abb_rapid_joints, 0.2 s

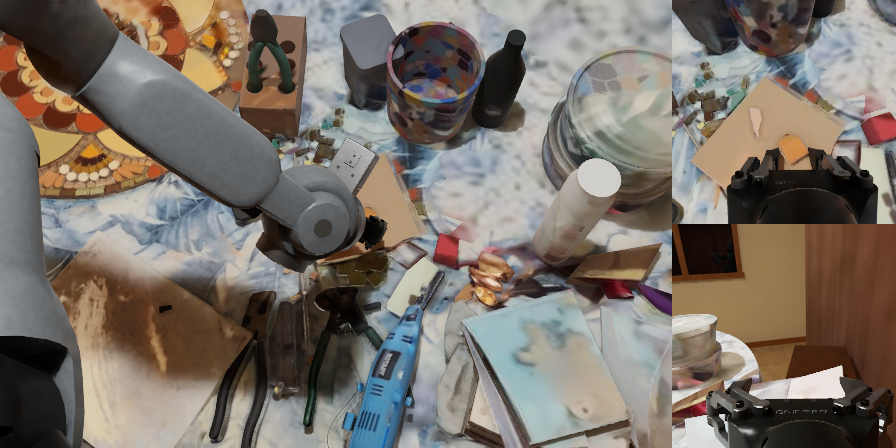R joints -82 79 30 114 9 -24 -7, 540 -212 157, 95 16 -26, 16 -99 -2, 102. L joints 149 31 -68 -115 -134 -8 -47, 436 295 31, 43 10 -90, 22 -98 0, 36. Camera 113 17 993, 28 29 -92, 72 -69 0
T_ROB_R: MoveAbsJ [-81.8,79.2,30.2,114.1,9.1,-24.1,-7.0], vmax, fine, tool0;
T_ROB_R: g_MoveTo 101.8;
T_ROB_L: MoveAbsJ [149.4,30.8,-67.7,-115.2,-133.6,-7.5,-46.7], vmax, fine, tool0;
T_ROB_L: g_MoveTo 35.9;

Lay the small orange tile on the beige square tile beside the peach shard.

T_ROB_L: MoveAbsJ [149.9,30.3,-67.1,-115.3,-132.8,-7.9,-46.1], vmax, fine, tool0;
T_ROB_L: g_MoveTo 23.5;
